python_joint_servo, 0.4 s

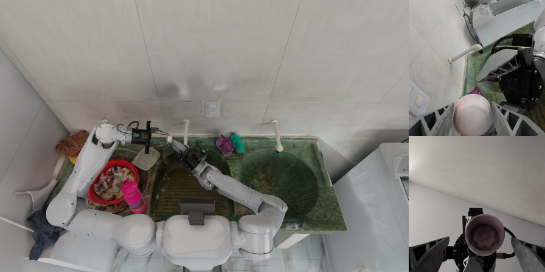R joints -55 -61 28 -111 124 -11 23, 401 125 354, 44 71 55, 44 37 -82, 54. L joints 6 -13 -20 -98 -59 -3 -66, 408 144 366, 17 -92 -35, -88 1 -47, 33. Camera -178 -30 1237, 57 1 -82, 1 -100 -1
right.servo_j([-0.967, -1.062, 0.481, -1.930, 2.162, -0.195, 0.400])
right.gripper.move(0.054)
left.servo_j([0.111, -0.230, -0.355, -1.719, -1.037, -0.057, -1.160])
left.gripper.move(0.033)

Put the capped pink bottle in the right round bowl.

right.servo_j([-0.930, -0.922, 0.411, -1.938, 1.946, -0.088, 0.487])
right.gripper.move(0.059)
left.servo_j([0.090, -0.233, -0.360, -1.743, -1.023, 0.032, -1.145])
left.gripper.move(0.000)
